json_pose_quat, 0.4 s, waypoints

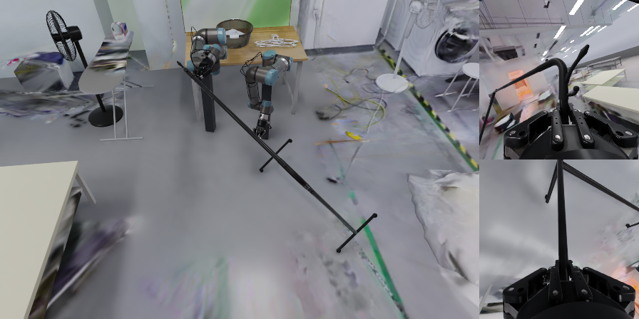R -568 -308 -234, -64 10 -76, -39 -89 21, 23. L -920 18 517, -98 11 -13, 15 93 -34, 22. Camera -2516 -607 1600, 67 16 -72, 22 -98 -1
{"right": {"position": [-0.568, -0.308, -0.234], "rotation": [0.029, 0.911, -0.228, -0.342], "gripper": 0.023}, "left": {"position": [-0.920, 0.018, 0.517], "rotation": [0.654, -0.173, -0.733, 0.076], "gripper": 0.022}}

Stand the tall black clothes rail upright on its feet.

{"right": {"position": [-0.572, -0.303, -0.236], "rotation": [0.008, 0.895, -0.162, -0.415], "gripper": 0.001}, "left": {"position": [-0.839, -0.100, 0.588], "rotation": [0.707, -0.092, -0.698, 0.075], "gripper": 0.000}}
